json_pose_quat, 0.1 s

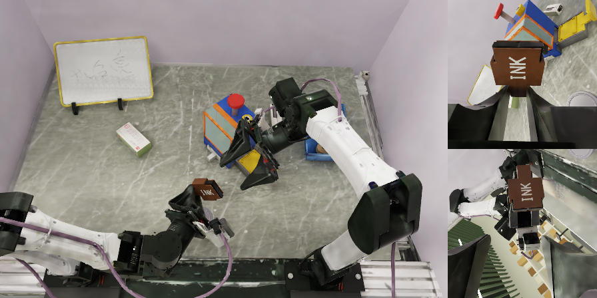R 173 -62 265, -27 81 -53, -31 -59 -75, 76. L 151 29 188, 87 -48 -8, -34 -50 -79, 23. Camera -175 -14 938, 52 -3 -86, 1 -100 4
{"right": {"position": [0.173, -0.062, 0.265], "rotation": [0.446, -0.870, 0.078, 0.195], "gripper": 0.076}, "left": {"position": [0.151, 0.029, 0.188], "rotation": [0.141, -0.556, 0.479, -0.665], "gripper": 0.023}}

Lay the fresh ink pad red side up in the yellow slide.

{"right": {"position": [0.174, -0.062, 0.262], "rotation": [0.442, -0.871, 0.080, 0.198]}, "left": {"position": [0.148, 0.023, 0.207], "rotation": [0.132, -0.563, 0.440, -0.687], "gripper": 0.011}}
